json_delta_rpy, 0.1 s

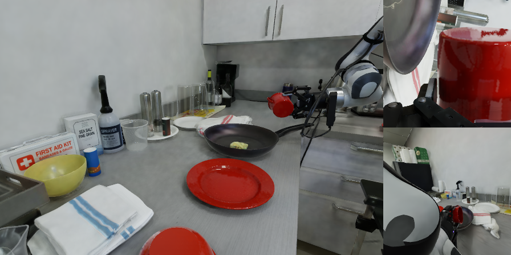R 500 -336 179, 94 31 -16, 9 22 97, 82. Camera 432 584 363, 47 -82 -32, -87 -49 -1

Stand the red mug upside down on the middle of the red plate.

{"arm": {"position": {"x": 2.3, "y": 12.5, "z": -1.9}, "rotation": {"roll": 2.7, "pitch": 1.6, "yaw": -0.1}, "grip": 0.51}}
